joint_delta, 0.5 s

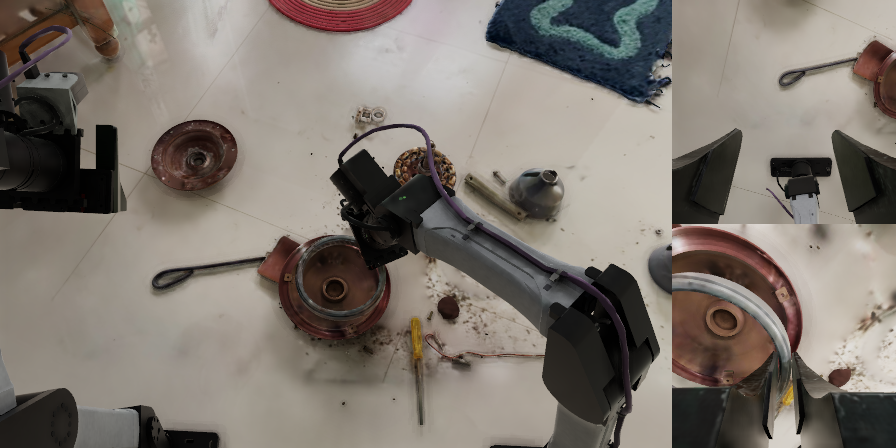R joints 44 111 91 -50 7 16, 309 -30 92, 33 15 -93, 44 -90 1, 13. L joints 11 86 111 -86 6 11, 280 354 308, 50 -1 -86, -2 -100 0, 87. Camera -30 12 850, 46 3 -88, 4 -100 -1

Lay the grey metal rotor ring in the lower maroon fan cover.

R508505480548516531487
